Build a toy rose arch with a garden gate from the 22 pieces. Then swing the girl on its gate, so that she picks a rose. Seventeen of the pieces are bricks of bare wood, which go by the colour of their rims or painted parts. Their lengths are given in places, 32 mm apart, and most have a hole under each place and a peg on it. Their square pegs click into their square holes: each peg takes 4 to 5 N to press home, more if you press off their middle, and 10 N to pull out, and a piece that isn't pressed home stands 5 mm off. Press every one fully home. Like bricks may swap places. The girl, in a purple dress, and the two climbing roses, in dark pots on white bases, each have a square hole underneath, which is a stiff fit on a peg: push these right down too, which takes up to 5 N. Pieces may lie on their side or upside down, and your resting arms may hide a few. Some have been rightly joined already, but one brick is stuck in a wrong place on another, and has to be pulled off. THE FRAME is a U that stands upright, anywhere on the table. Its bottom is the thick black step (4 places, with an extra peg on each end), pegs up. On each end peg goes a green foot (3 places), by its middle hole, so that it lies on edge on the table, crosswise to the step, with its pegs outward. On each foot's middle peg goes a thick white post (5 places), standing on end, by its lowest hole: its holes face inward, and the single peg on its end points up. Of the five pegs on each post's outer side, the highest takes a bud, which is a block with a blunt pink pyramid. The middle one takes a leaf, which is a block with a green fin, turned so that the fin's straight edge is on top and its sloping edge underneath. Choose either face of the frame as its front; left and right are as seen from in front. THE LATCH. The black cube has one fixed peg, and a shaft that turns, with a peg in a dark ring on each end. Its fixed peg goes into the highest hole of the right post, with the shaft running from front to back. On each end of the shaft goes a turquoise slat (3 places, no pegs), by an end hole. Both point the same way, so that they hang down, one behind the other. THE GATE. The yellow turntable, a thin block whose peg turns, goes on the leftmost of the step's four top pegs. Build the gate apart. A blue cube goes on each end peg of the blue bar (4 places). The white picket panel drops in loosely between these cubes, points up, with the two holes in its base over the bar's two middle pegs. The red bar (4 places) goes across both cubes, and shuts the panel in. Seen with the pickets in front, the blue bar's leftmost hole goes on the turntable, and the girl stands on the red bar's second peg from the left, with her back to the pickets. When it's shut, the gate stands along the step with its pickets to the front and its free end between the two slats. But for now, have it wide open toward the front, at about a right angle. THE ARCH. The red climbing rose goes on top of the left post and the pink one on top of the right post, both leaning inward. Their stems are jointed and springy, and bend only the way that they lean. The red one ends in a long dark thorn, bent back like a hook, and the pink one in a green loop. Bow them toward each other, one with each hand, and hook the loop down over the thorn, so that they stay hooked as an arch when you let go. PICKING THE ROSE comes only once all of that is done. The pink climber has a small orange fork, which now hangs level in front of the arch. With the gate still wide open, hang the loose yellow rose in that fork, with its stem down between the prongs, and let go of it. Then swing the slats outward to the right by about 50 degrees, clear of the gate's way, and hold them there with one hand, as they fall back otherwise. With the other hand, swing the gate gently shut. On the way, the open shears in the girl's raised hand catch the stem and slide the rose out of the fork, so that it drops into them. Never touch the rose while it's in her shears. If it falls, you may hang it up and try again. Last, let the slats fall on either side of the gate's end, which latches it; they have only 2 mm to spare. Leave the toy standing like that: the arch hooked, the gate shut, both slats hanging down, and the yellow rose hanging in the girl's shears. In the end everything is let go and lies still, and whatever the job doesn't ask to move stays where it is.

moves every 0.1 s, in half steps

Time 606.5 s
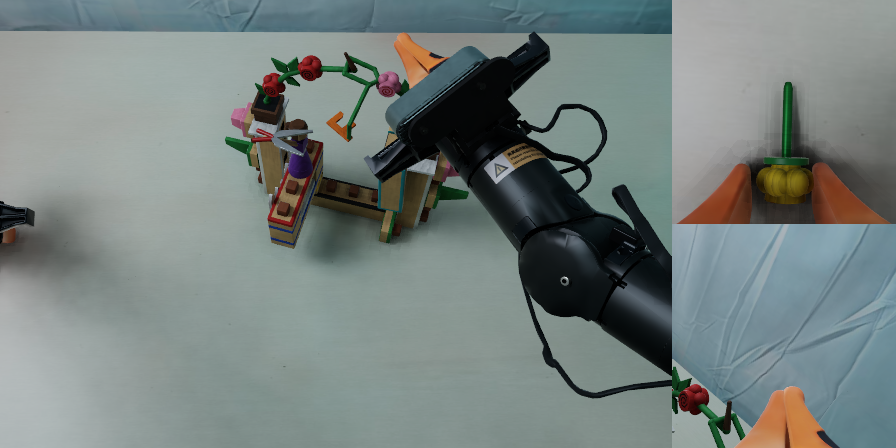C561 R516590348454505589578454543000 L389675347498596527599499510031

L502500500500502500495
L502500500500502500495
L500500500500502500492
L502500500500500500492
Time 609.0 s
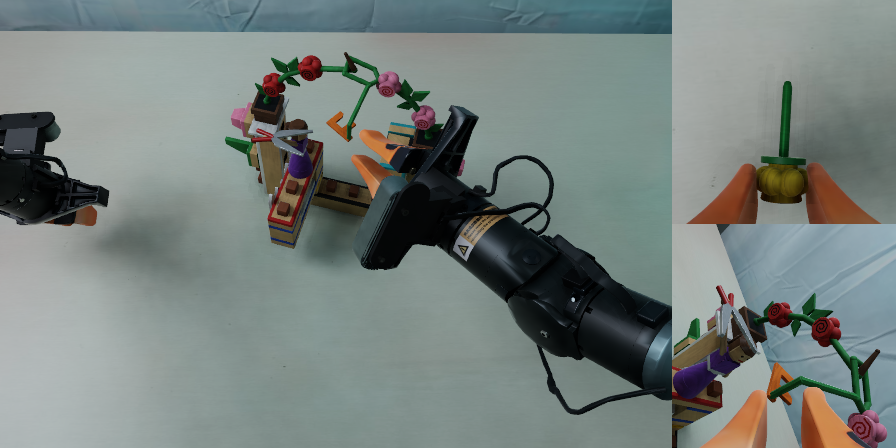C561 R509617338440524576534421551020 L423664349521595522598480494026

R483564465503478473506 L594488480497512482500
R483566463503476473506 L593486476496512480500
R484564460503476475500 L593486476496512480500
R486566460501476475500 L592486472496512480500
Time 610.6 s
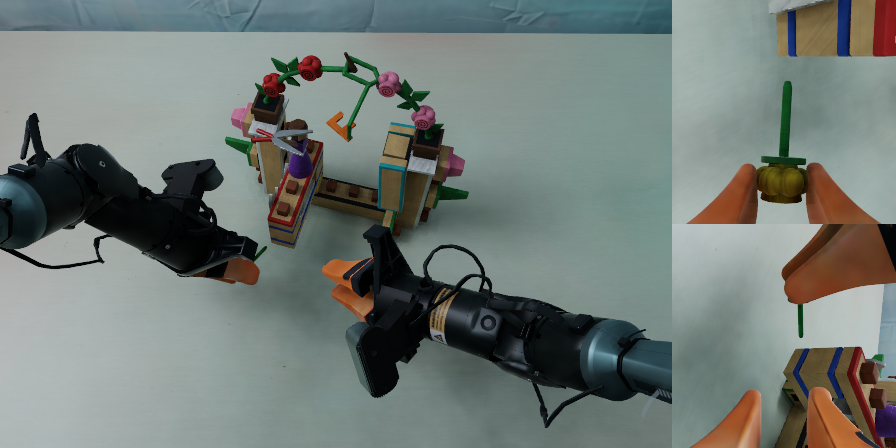C561 R503652318429552547473418551025 L478661327556583498580445476026

R490520490499494496500 L542482464496508489500
R491514496 L536484465496508491500
R491510498 L536484465496508491500
R490506500 L531484468496506491500
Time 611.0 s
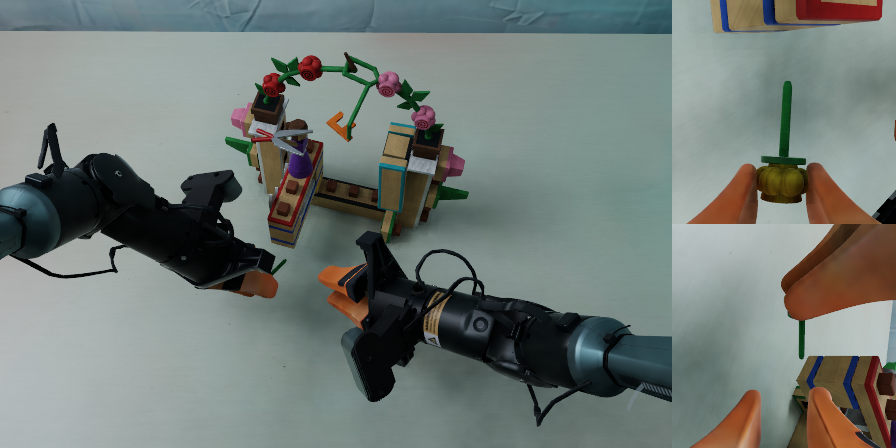C561 R502654317429554546471419551025 L483660322559580494577441474026

R492504500 L525486473496506491500
R491504498 L522486477497506493500
R491504498 L520486478497506494500
R491504498 L518488478497504494500
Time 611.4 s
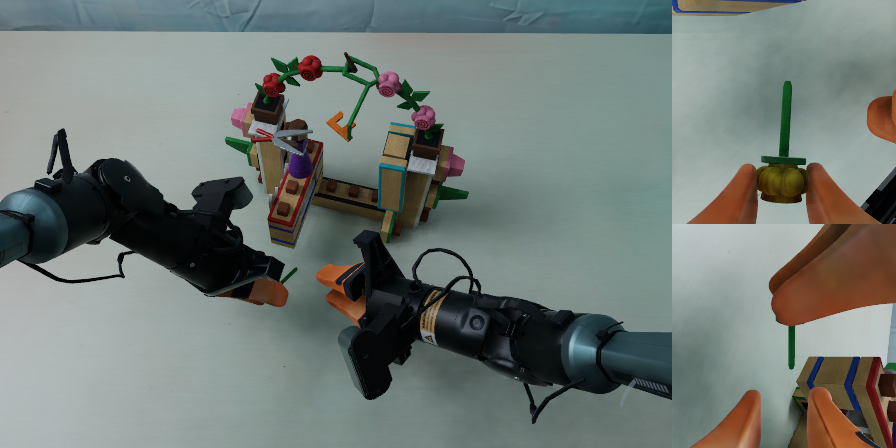C561 R502655318429554546471419551025 L486659320561579491575439474026

R491502498 L519488480497504494500
R493502497 L517488481497502493500
R493502497 L513488483499502494500
R495502497 L508488486
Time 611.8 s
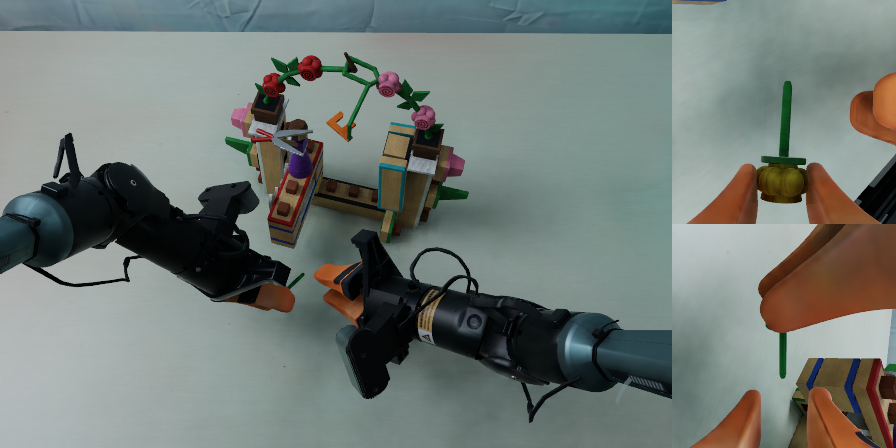C561 R501655318429554546471419551025 L488659318562578490574438474026

R495502497 L506488491
R495502497 L505490493
R495502497 L505490493
R497500496 L503490493
R497500494 L503490493
R497500496 L503490493
R497502496 L503490493
R497502496 L503490493
R497500496 L503492493
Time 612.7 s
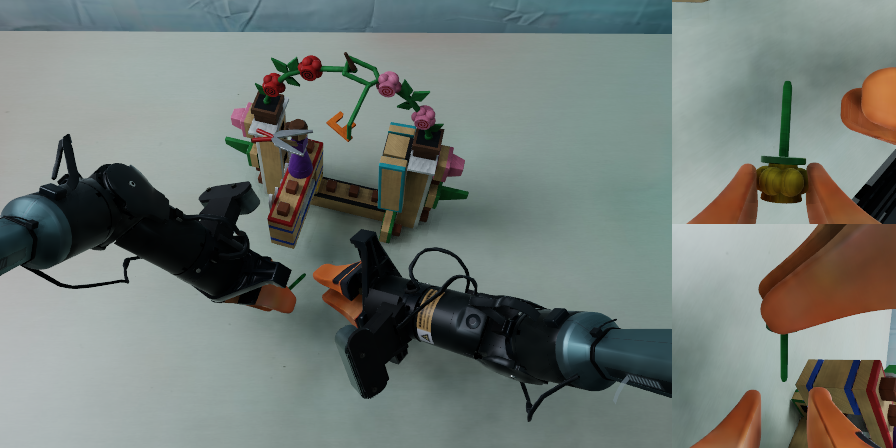C561 R501655318429554546471419551025 L489658318563577490573437473026

R497500496 L503494495
R497500496 L501498496
hold
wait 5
R493506503502500500500
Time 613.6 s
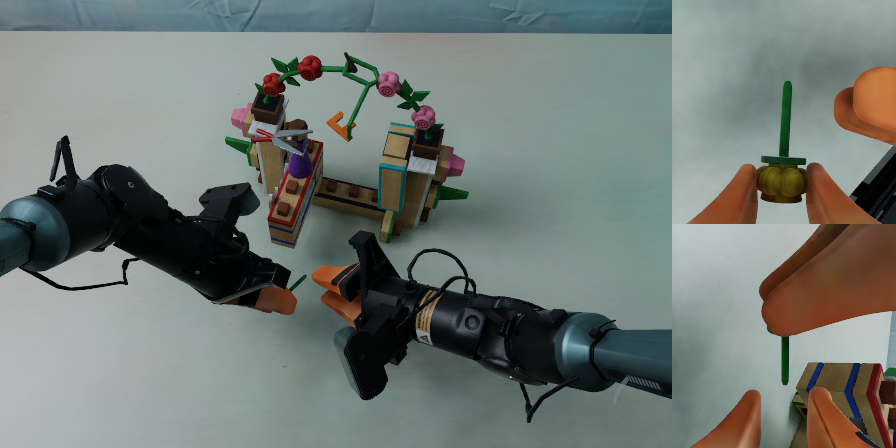C561 R501655318429554545471419550025 L489658317563577490573437473026

R483510507504500499500
R480512510
R480510512
R487506509
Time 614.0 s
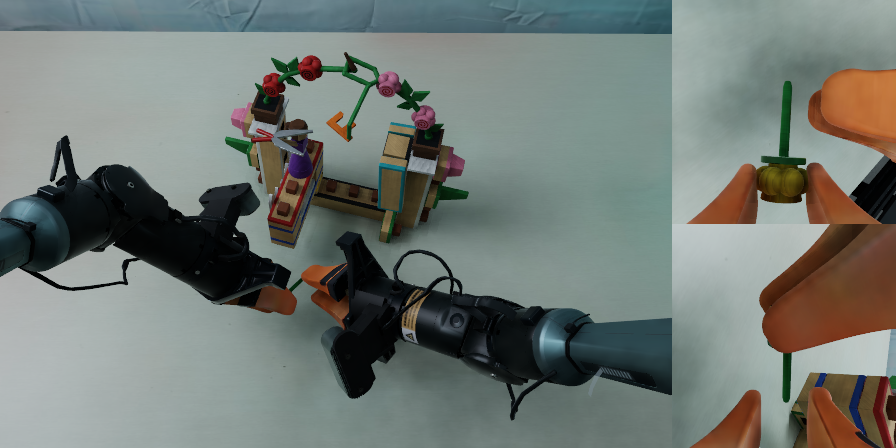C561 R497657319429553546470418549025 L489658317563577490573437473026

R489506508
R489508508
R485508509
R487508507
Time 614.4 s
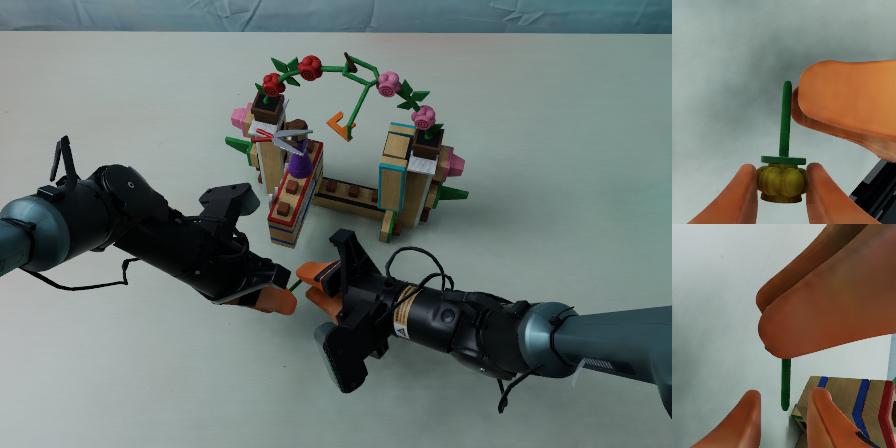C561 R496659321429553546470418549025 L489658317563577490573437473026

R491506506
R493504503
R493504503
R494502503502500500495
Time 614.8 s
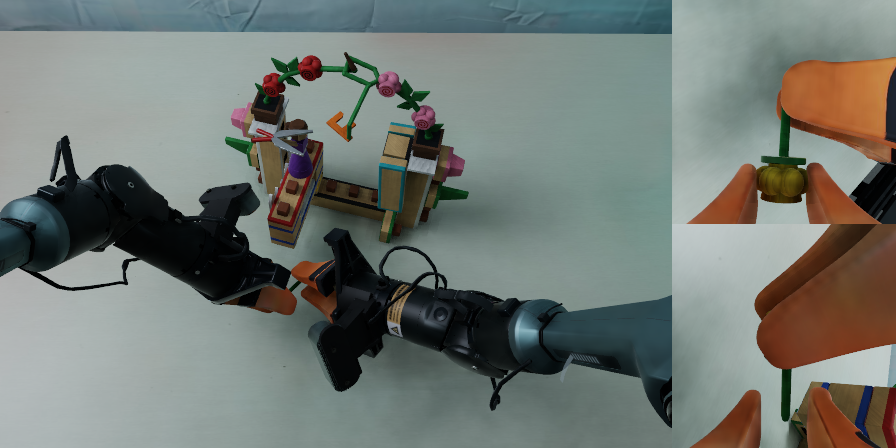C561 R495659321429553546470418549024 L489658317563577490573437473026

R496502503502500500495
R498500500500500500492
R498500500500498502492
R500500500500500500493
